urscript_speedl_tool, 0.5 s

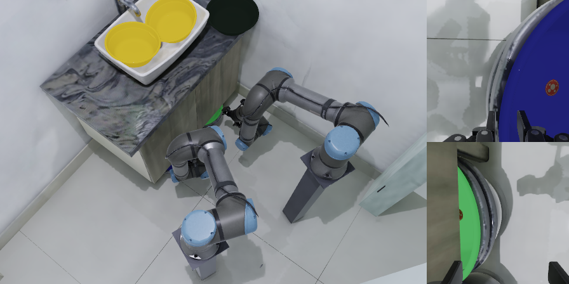R 89 2099 1131, -37 88 28, 71 47 -53, 88. L -128 2165 897, -24 96 16, -78 -29 56, 25. Camera 2343, 0 91 42, 100 0 0

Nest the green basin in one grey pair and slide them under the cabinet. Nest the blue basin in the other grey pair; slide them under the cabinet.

speedl(in_tool([0.000, 0.000, 0.000, 0.00, 0.00, 0.00]), a=5) # right
rq_move(1) # right
speedl(in_tool([0.001, -0.100, -0.038, -0.38, -0.03, 0.01]), a=5) # left
rq_move(150) # left
